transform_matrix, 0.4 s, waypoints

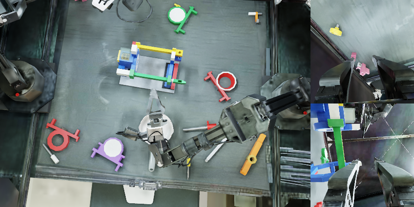R -33 10 161, 93 24 26, -27 0 96, 28. L 291 177 141, 14 7 -99, -88 46 -9, 34. Camera -272 -11 1031, 23 1 -97, 7 -100 0
right matrix: -0.230 -0.273 0.934 -0.033 0.971 0.001 0.240 0.010 -0.067 0.962 0.265 0.161; gripper: 0.028
left matrix: -0.453 -0.881 0.137 0.291 -0.883 0.464 0.070 0.177 -0.125 -0.089 -0.988 0.141; gripper: 0.034

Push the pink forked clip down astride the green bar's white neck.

left matrix: -0.500 -0.855 0.138 0.364 -0.828 0.519 0.213 0.219 -0.254 -0.008 -0.967 0.109
